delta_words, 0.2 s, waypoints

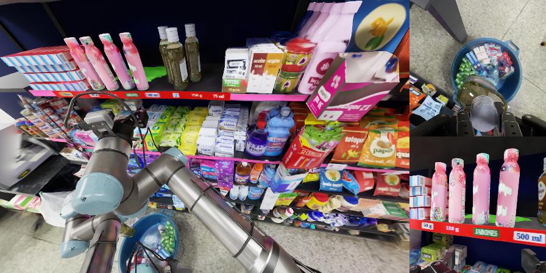R -292 241 393, -24 0 97, 97 0 24, 87. L -579 850 179, 0 100 0, -92 0 -39, 34. Camera 1773, -6 70 71, 100 8 0

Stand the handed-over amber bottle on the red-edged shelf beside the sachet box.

R left 52 down 59 away 17 ccw 6 open 1 L right 0 close 34
